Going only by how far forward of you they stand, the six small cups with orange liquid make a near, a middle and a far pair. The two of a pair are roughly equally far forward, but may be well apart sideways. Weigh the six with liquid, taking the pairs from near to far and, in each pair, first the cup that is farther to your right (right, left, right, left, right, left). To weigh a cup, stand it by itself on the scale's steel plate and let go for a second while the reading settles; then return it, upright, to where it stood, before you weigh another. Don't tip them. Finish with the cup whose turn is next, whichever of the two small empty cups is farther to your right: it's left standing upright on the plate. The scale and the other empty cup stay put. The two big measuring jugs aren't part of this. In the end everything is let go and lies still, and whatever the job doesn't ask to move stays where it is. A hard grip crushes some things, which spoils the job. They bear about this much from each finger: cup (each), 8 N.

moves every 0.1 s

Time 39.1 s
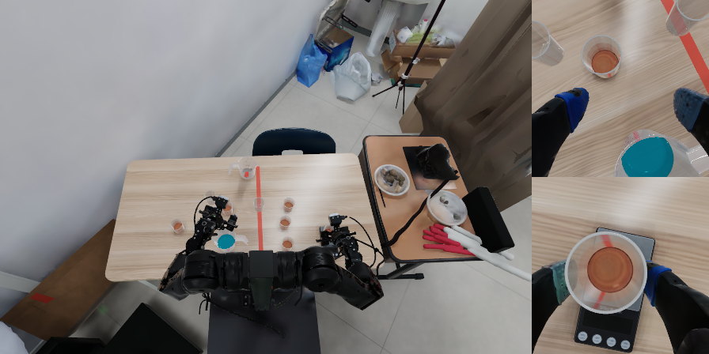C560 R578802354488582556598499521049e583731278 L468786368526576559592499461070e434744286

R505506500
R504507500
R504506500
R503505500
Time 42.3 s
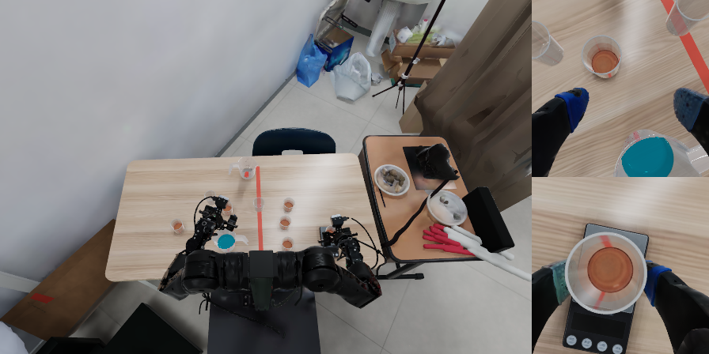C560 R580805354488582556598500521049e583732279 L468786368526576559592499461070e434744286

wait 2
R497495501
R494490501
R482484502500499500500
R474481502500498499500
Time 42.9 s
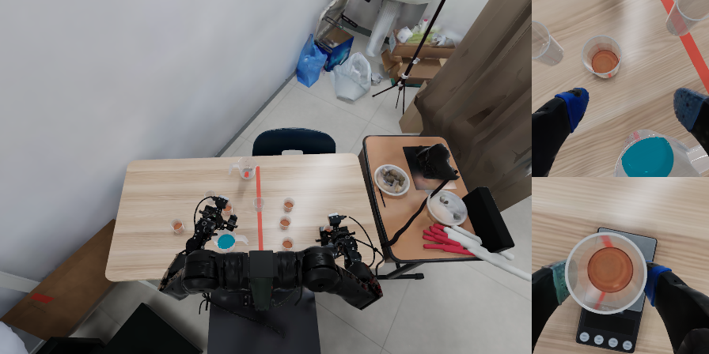C560 R575801354488583555598499522049e583732278 L468786368526576559592499461070e434744286

R476485502
R475488502501497501500
R470489501
R463487502501496500500
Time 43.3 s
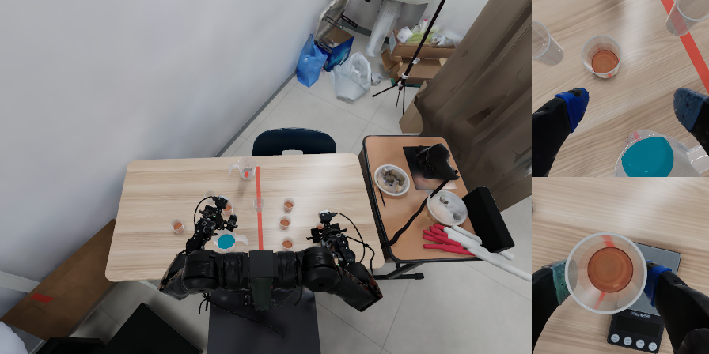C560 R565796355487582555597499525049e582732277 L468786368526576559592499461070e434744286

R460489501500496501500
R462488503501496501500
R462487504501496501500
R462488504501497501500
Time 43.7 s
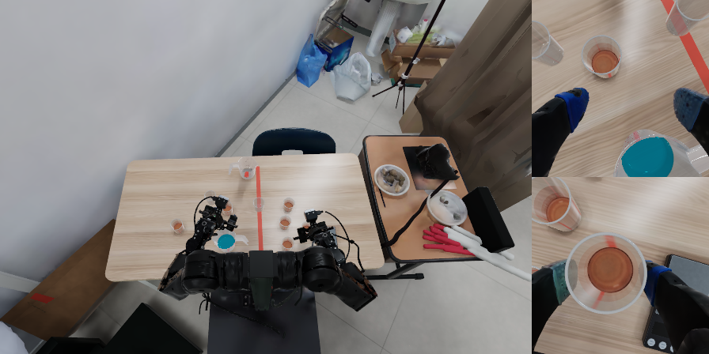C560 R551793355485583554596499529049e580735279 L468786368526576559592499461070e434744286

R461488504501497501500
R461489504501496501500
R461491505501496501500
R461493505501497501500
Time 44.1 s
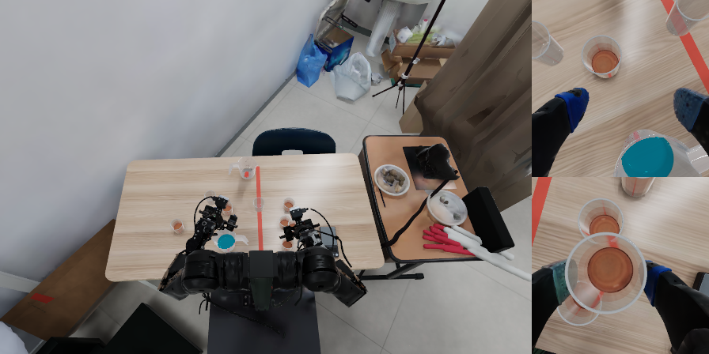C560 R536790356482583553594499534049e574741282 L468786368526576559592499461070e434744286

R461494505501497501500
R462498507501496501500
R463502510500496501500
R466507510500497500500
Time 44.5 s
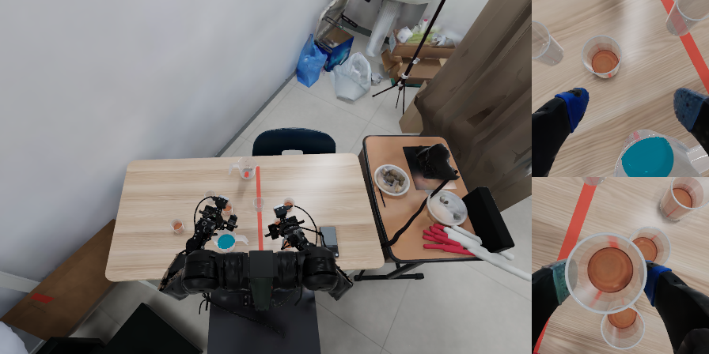C560 R521790358479582553592499539049e566747288 L468786368526576559592499461070e434744286

R469512512500497500500
R470518513499497500500
R473520514500497500500
R477522513500497500500
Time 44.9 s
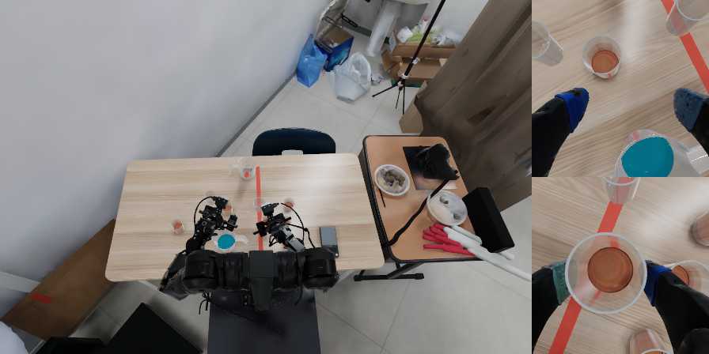C560 R509796363476582552591500542049e557750294 L468786368526576559592499461070e434744286

R484523511499497500500
R489520510
R491516508
R492511505500499500500
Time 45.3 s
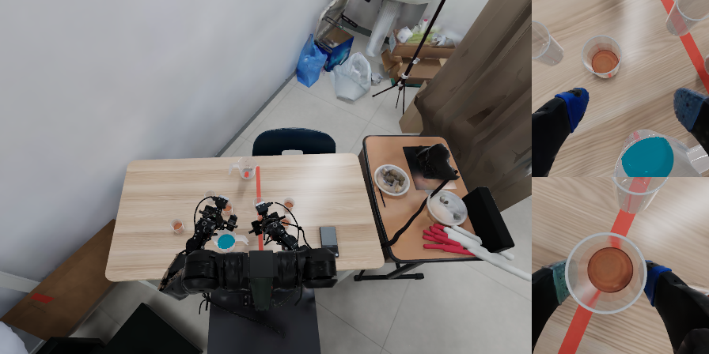C560 R504803367475582551590499544049e551751298 L468786368526576559592499461070e434744286

R495510504
R497509503
R497509502
R497508502
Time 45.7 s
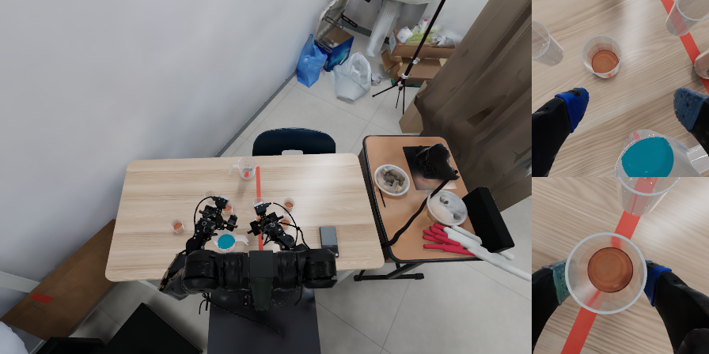C560 R503807368475582552589499545049e549751300 L468786368526576559592499461070e434744286

R497507502
R498507502
R497506502
R498504501e502498507
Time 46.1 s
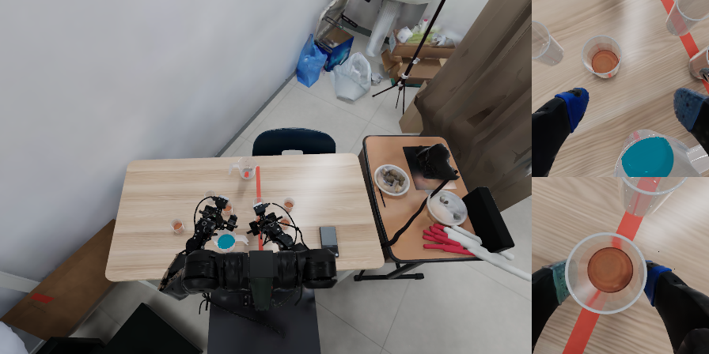C560 R501809369474582551589500545049e547751301 L468786368526576559592499461070e434744286

Re503498505
hold
R504501501
R504501501
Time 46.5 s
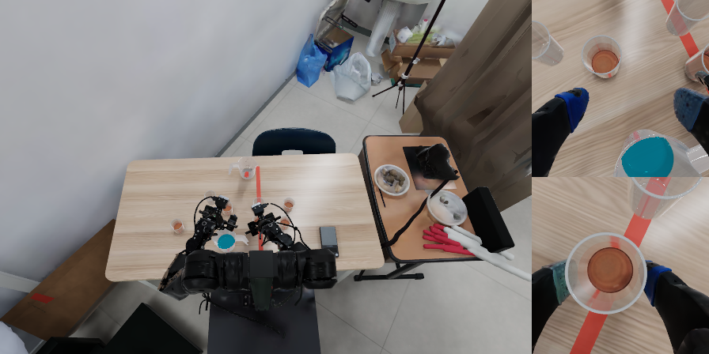C560 R500809368473582551589500546049e548751302 L468786368526576559592499461070e434744286

R504501501
R503501501
hold
hold
hold
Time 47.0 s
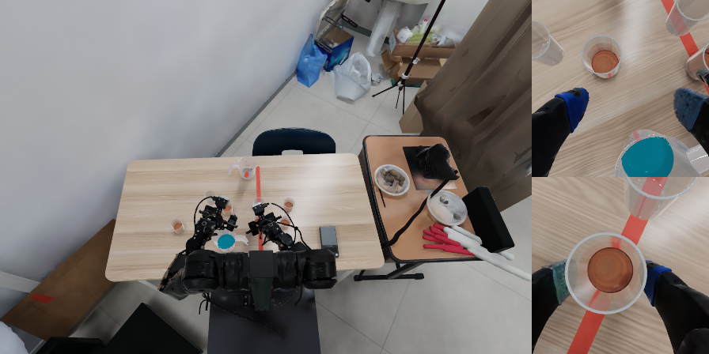C560 R501809369474582552589500546049e548751302 L468786368526576559592499461070e434744286

R501500500500500500522
R501500500500500500522
R501494497500500500513
R501488495
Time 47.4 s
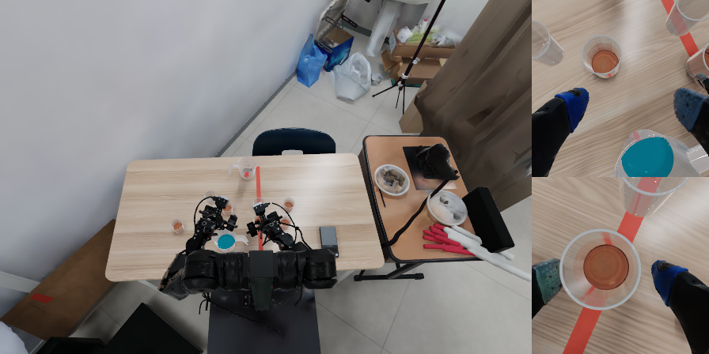C560 R502808369475582551589499545070e549751302 L468786368526576559592499461070e434744286

R502477490
R503469485500500501500
R502472487
R505472489502502501500
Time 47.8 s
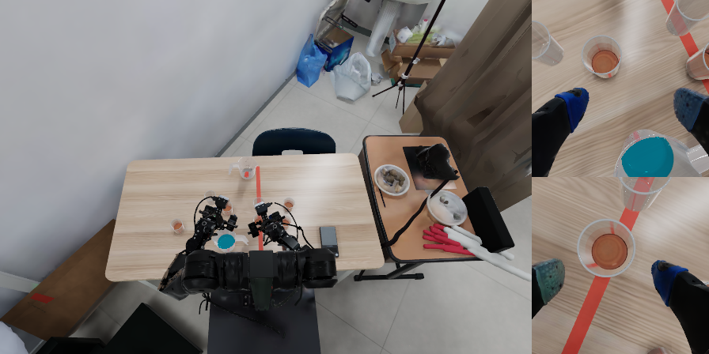C560 R504798364476582551590500544070e555750298 L468786368526576559592499461070e434744286

R512470489501504500500
R509479492
R516489503502504501500
R528497508500507500500
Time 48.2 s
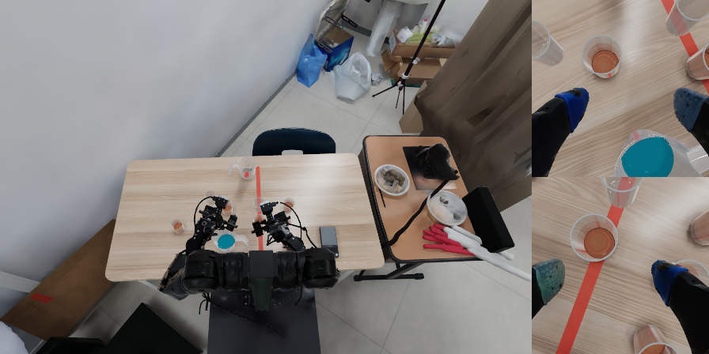C560 R511792363479582553593499538070e559749296 L468786368526576559592499461070e434744286

R524498507500506500500
R522499509501505501500 L503501500
R525501510500506501500 L507502500
R535502514500508499500 L509502500
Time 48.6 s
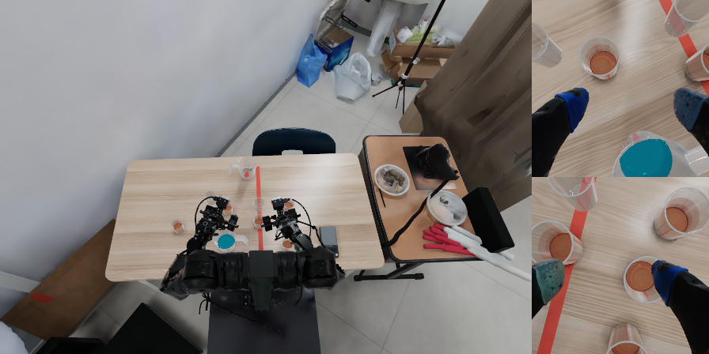C560 R522792368484582555596500529070e563748296 L469786368526576560592500460070e435745286

R522502508500505500500 L506502500
R521502510500505500500 L512504500
R526503513500506500500 L520507500
R535504517500508499500 L529509499
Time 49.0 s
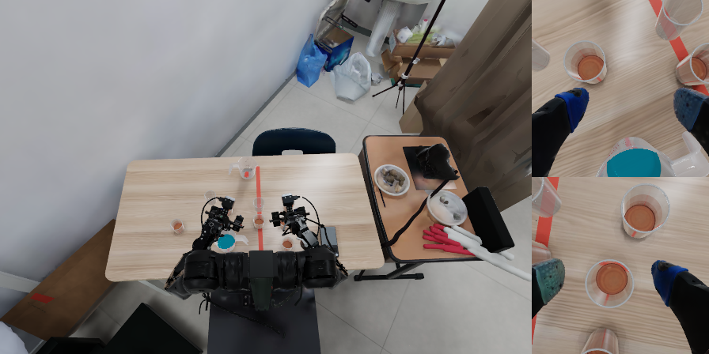C560 R532793373489582556598500520070e565747296 L475788368526576560592500461070e438747287

R521502511501505500500 L517506499
R514501508501503500500 L520506500
R514502507500503500500 L528509501
R520502509500504500500 L538511498
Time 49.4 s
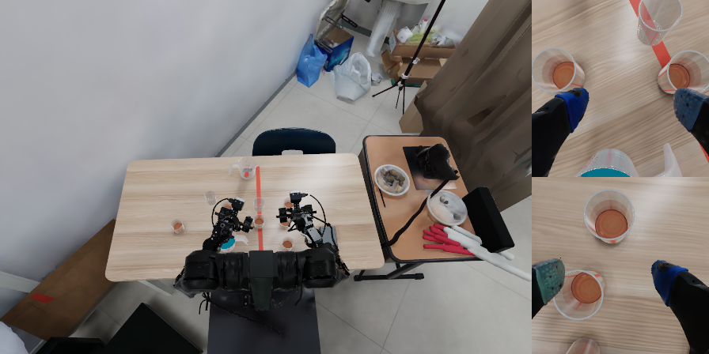C560 R539794376493582556599500514070e566746297 L485792368526576559592500461070e444749289

R512500507 L534512499
R504500503 L529511500
R498499501 L524509500
R498499501 L519507500
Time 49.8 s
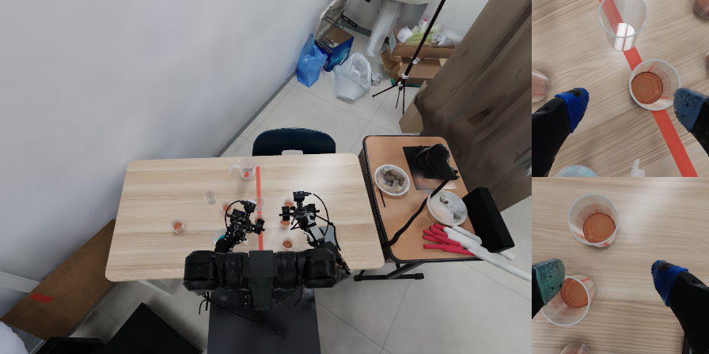C560 R542795377494582557599499512070e566746298 L496796368526577559592499460070e452752291

R498499501 L513505501
R498499501 L510505501
R498499500 L508506501
L507506501
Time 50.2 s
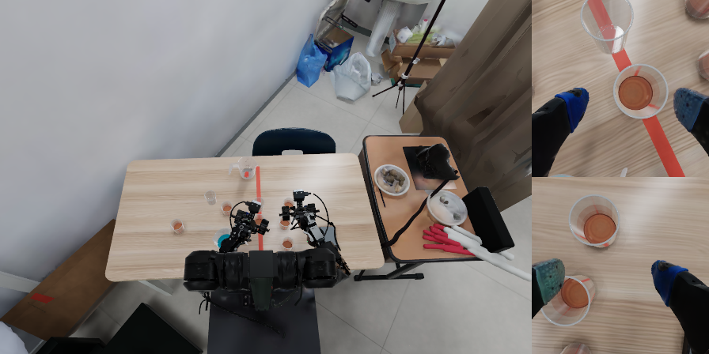C560 R542795377493582557599499512070e566746298 L500798368526577559592499460070e455752293

L506505502
L506504502
L506504501
L506504501
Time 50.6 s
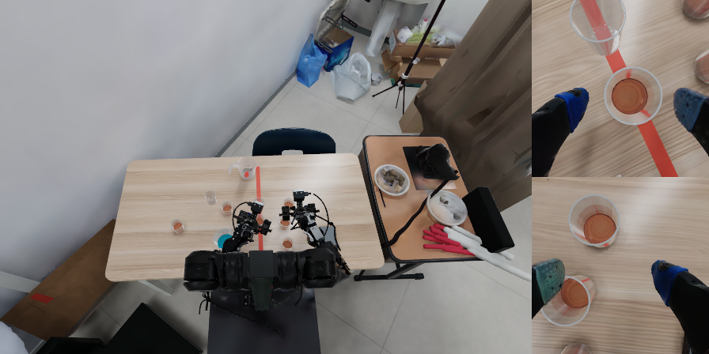C560 R542795377493582557599499512070e566746298 L502800368526577559592499461070e457753293

L504503501
L502501501
hold
hold
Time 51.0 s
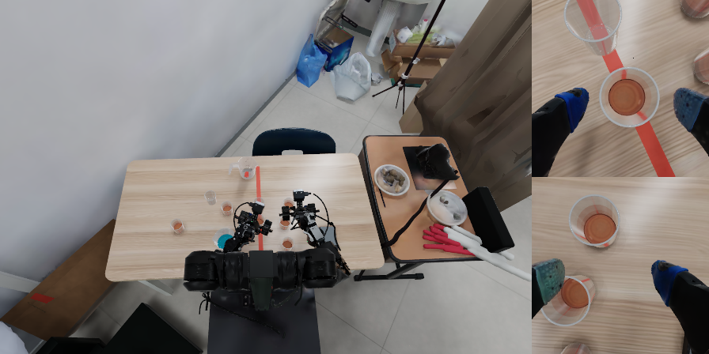C560 R542795377493582557599499512070e566746298 L503801368526577559592499461070e458753294

hold
hold
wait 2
L500508500
L500516500
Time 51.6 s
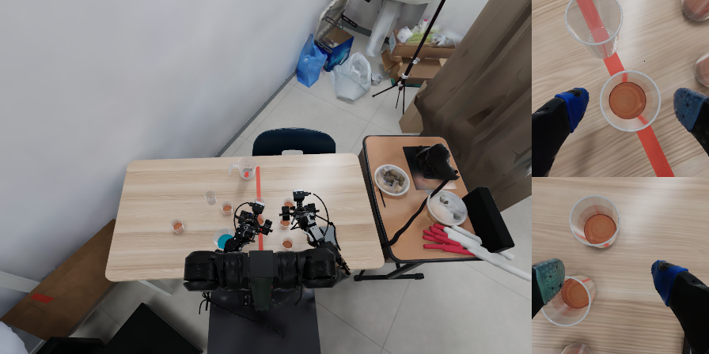C560 R542794377493582557599499513070e566746298 L503803369526576560592500461070e458753294

L499521498
L500520498
L501515499499500500488
L501510499498500500488
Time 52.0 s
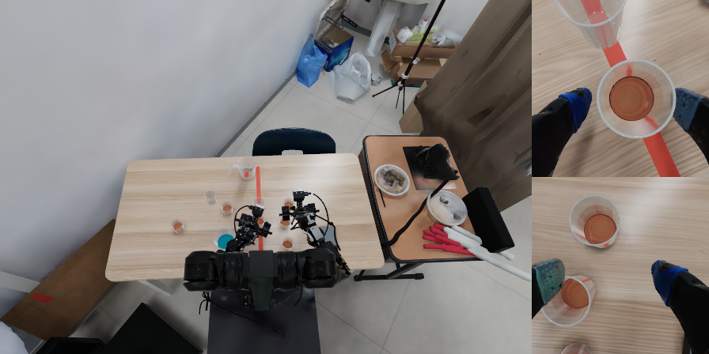C560 R542794377493582557599499513070e566746298 L502809369524577560592501462062e460753295

L501505499499500500483e497499505
L501501499500500500488e496499504
L499500500500501500494
L496502500
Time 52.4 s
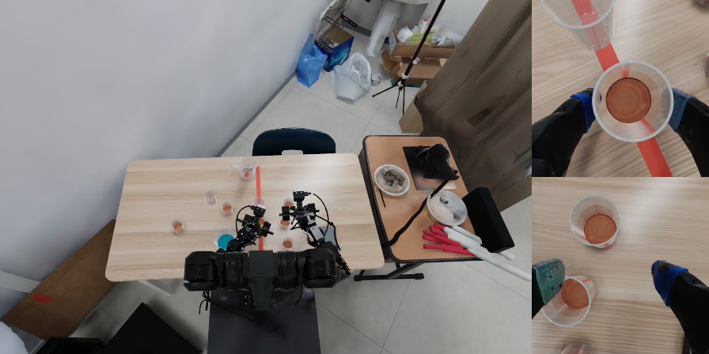C560 R542794377493582557599499513070e566746298 L504809369526576559592499461050e459753296

L496501500
L497501499
L494496500
L492490499500499500500
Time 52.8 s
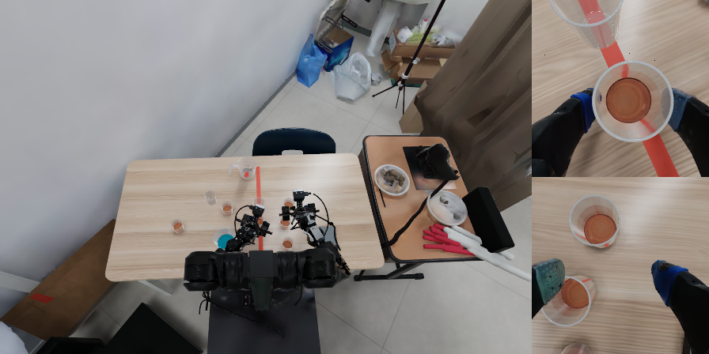C560 R542794377493582557599499513070e566746298 L502809369525577559592500461050e458752295

L482484500500497500500
L473483499500496499500
L469485502501495500500
L470488501501496500500
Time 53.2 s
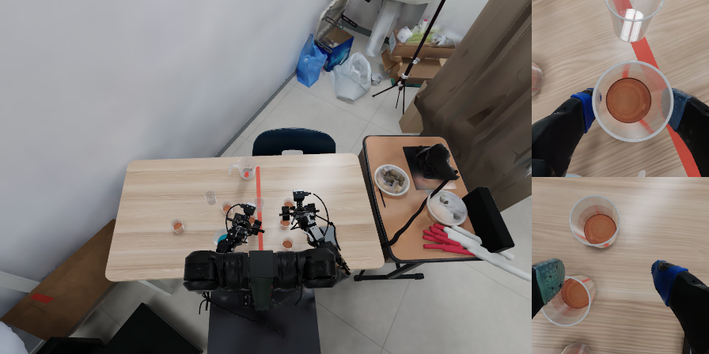C560 R542794377493582557599499513070e566746298 L493803368522577560594500465050e451751292

L469488501500496499500
L463489501500495500500
L475492501501496500500
L476493500500497500500
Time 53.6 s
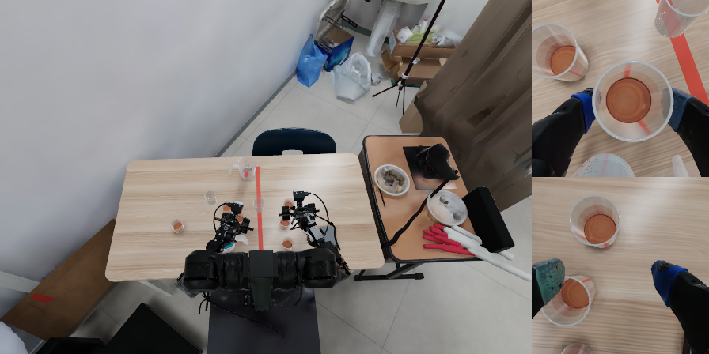C560 R542794377493582557599499513070e566746298 L480800368518577561596500471050e444749289

L471492499500496499500
L462490500501495500500
L475493499500497500500
L476494498500496500500
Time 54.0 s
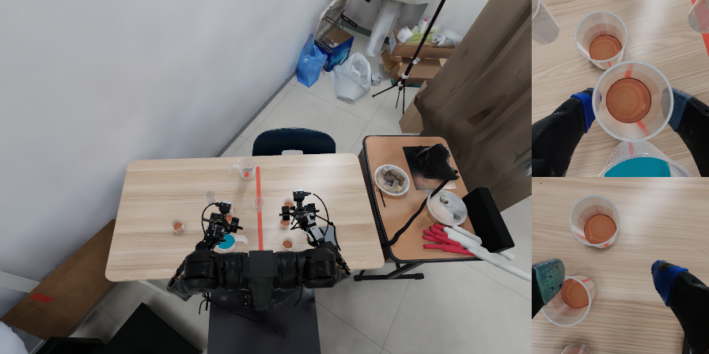C560 R542794377493582557599499513070e566746298 L469797368515577562597500477050e438747286

L471494496500495499500
L462495494500495501500
L474495497501497501500
L477497493501497500500
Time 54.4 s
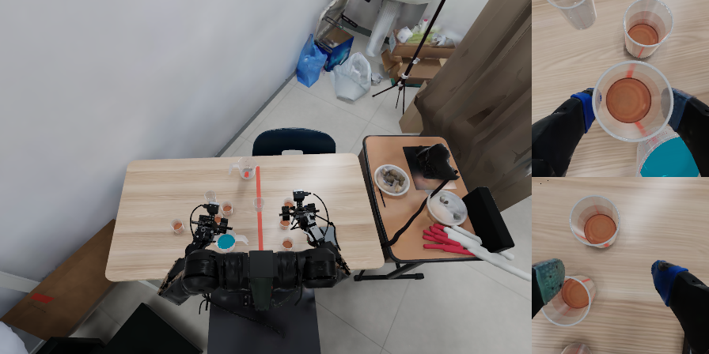C560 R542794377493582557599499513070e566746298 L457796365510577563599500483050e434743282

L473499488501496499500
L464502484500494500500
L476500490500496500500
L480503487500497500500
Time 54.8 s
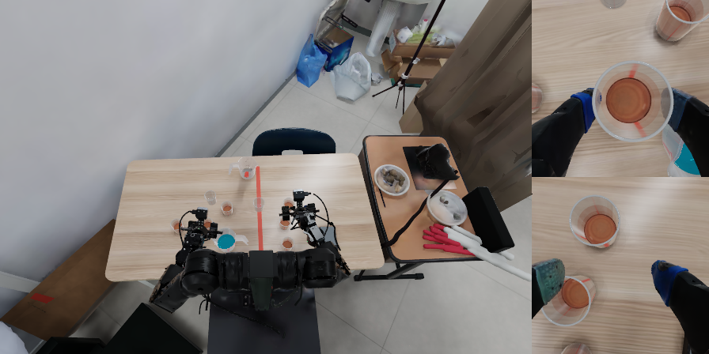C560 R542794377493582557599499513070e566746298 L446796360507577563599500490050e430739276

L478505482501497500500
L471509475499496501500
L480506483
L481507483500497500500
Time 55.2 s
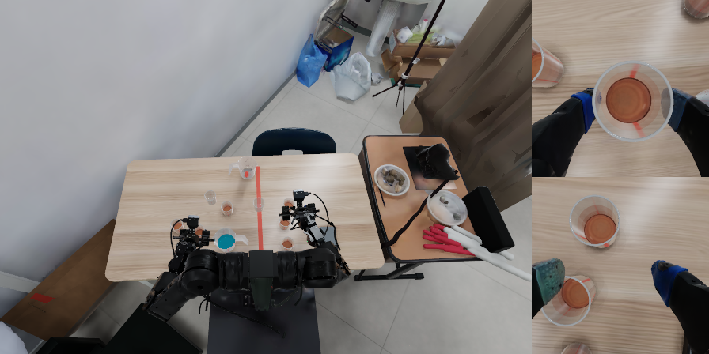C560 R542794377493582557599499513070e566746298 L438799353504577564600500494049e428735270

L479508479501497499500e501493484
L473513473499496500500
L481509482499496500500
L484509483499497500500
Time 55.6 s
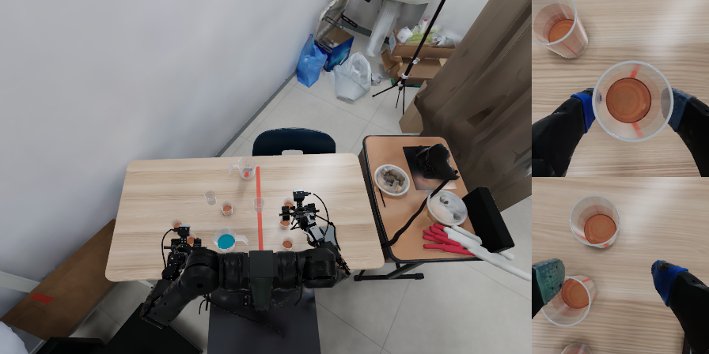C560 R542794377493582557599499513070e566746298 L429802345501577564600501498049e428732265

L484509483501497499500
L482511480499497500500
L486509484499497500500
L489506489
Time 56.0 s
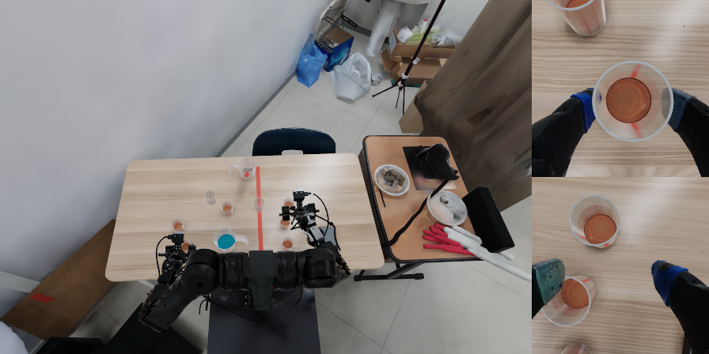C560 R542794377493582557599499513070e566746298 L424805339499577564600501501049e428731263

L492507492
L495508493
L497507495500499499500
L498506496
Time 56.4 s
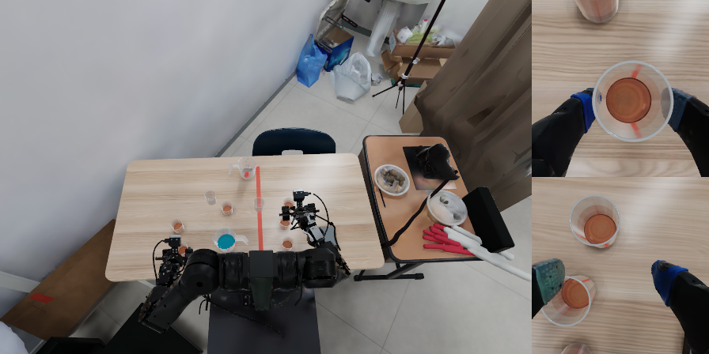C560 R542794377493582557599499513070e566746298 L421808336498577564600501503049e429731263

L498506497
L498506496
L499505497
L500503498
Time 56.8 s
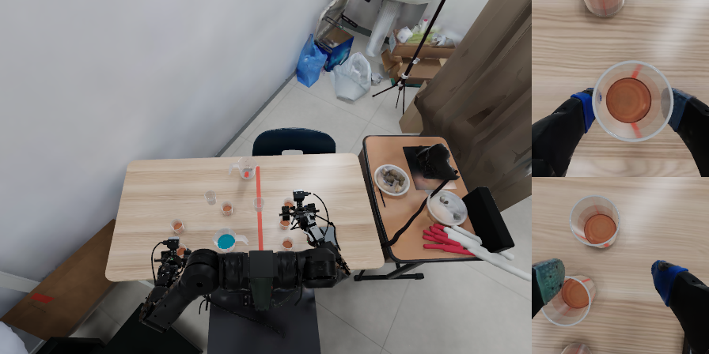C560 R542794377493582557599499513070e566746298 L419809335497577564600501503050e429732263

L502502499
L502502499
L502502499
L502502499
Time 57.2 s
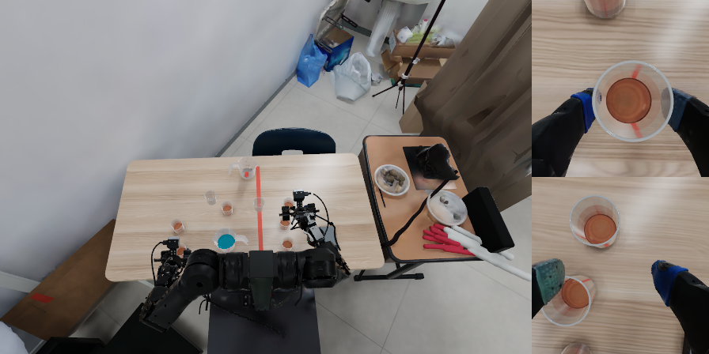C560 R542794377493582557599499513070e566746298 L419809336497576565600501503049e429732263

L503502499
L502501499
L502501498
L502501498
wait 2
R498501498500502500500 L501501499500499500521
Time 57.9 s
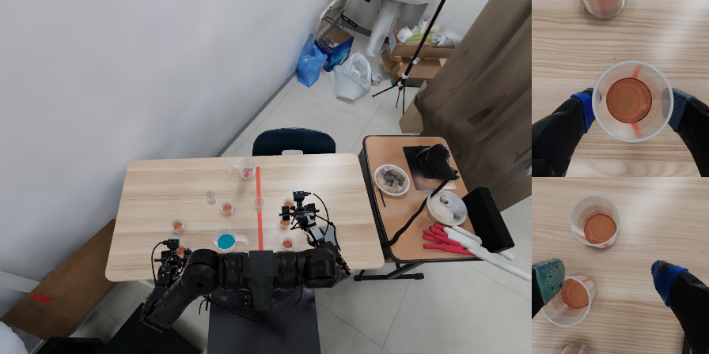C560 R542794377494582557599499512070e566746297 L419810335498576565600500503054e429732263

R495502496501504500500 L500500499500499500521
R489504490503508500500 L498492504501499500512
R483507485503511500500 L497485508
R480509482502511501500 L497474511
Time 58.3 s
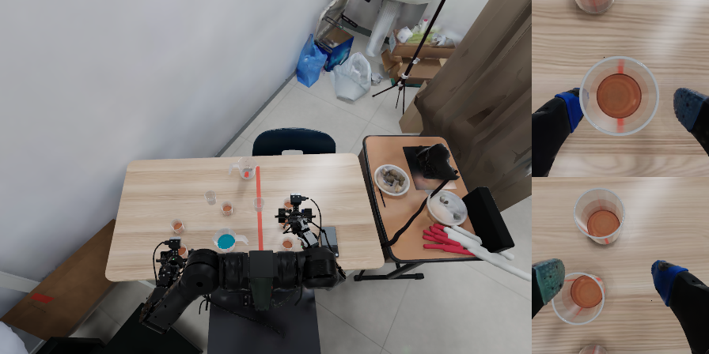C560 R538796374501579561600499499070e562748294 L421808335499578563600498503070e429731262

R482508484503510501500 L495464514
R486507487503508500500e473508482 L496464515
R488508488501506500500e472507483 L498465515502501501500
R491510489500505501500 L498463514
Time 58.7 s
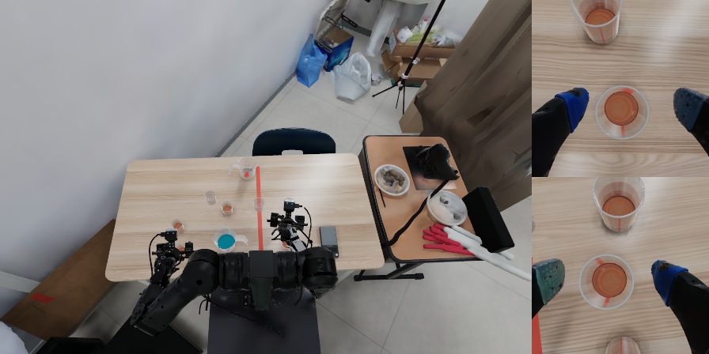C560 R532798369507577564599500490070e553751288 L421795339499578563600498503070e425725261

R494510491501504500500 L498463514
R498508493500503499500 L496473517502502501500
R499505496e489501494 L494483519
R500502498e489501495 L489498523501502501500
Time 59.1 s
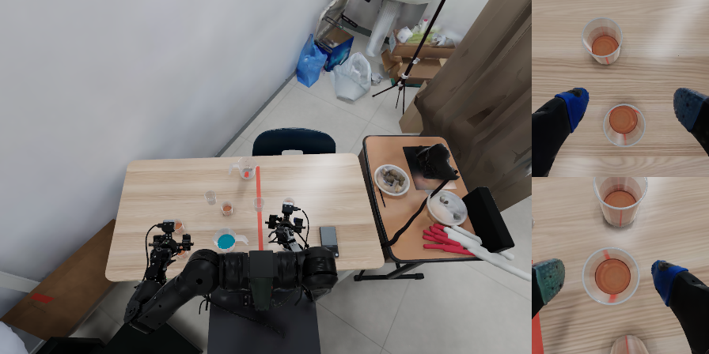C560 R531799368509576565599499487070e549752286 L419787345500577564600499501070e422722263

R501503497 L487507525501503501500
R502503497 L488511520
R501502498 L490508515501501500500
R500502499 L492506514
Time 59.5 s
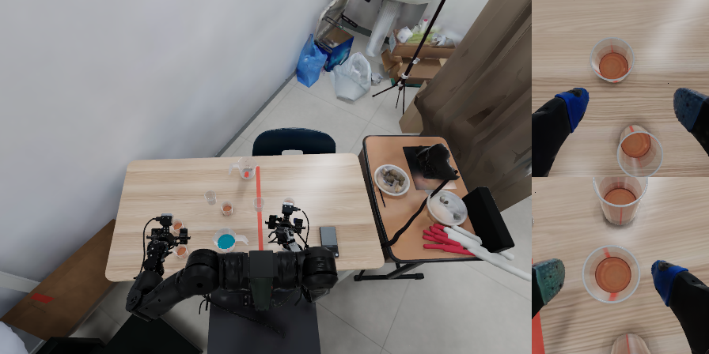C560 R531799368509576564599499487070e548752285 L415791352502577564600499498070e420725270

R500502499 L492506512501501501500
L493504510
L494503508
Re494500497 L495503508501501500500
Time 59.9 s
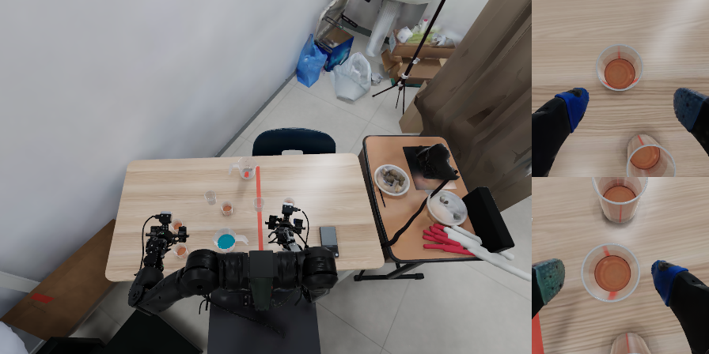C560 R531800368509576564599499487070e548752285 L413793355503577564600500496070e420728274

Re494500497 L495502508
L494502507
L495502507
L498501505
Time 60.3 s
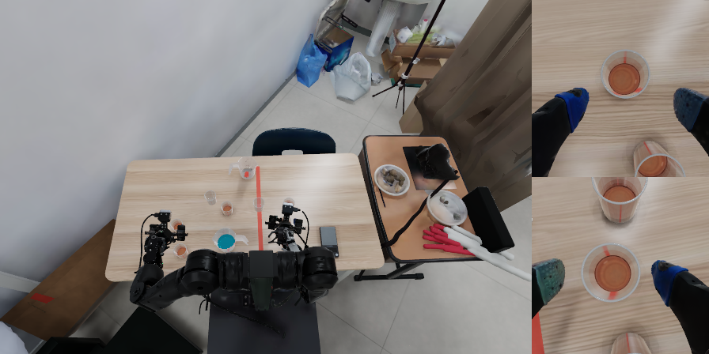C560 R531800367509576564599499486070e547752284 L412794357503577563600500495070e421729276

L499500503
L499499502
L499498502
L499498503
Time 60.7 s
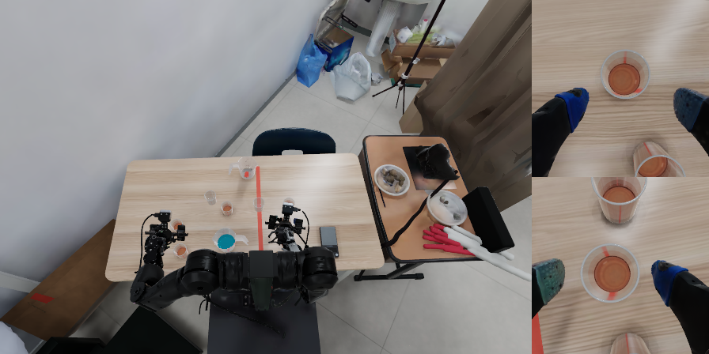C560 R531800368509576564599499486070e547752284 L412795357503577563600500495070e421729276

L499498503
L499498502
hold
hold
R500509500
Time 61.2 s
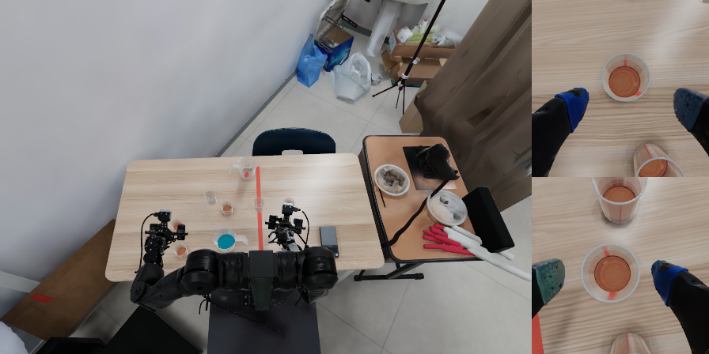C560 R531800368510576564599499487070e546752284 L412794357503577564600500495070e421729276

R501518499
R501521498
R500518500
R499512502500500501488
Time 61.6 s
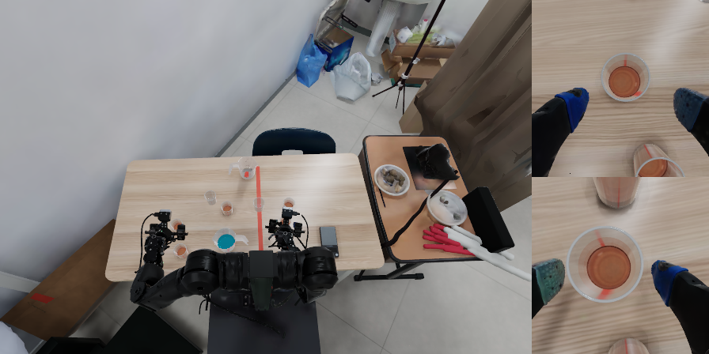C560 R532808366509577563599499487068e545752285 L412794357503577564600500495070e421729276

R500508503500500501488
R501502504501501500482
R500499504501501500488
R499497504501500500493
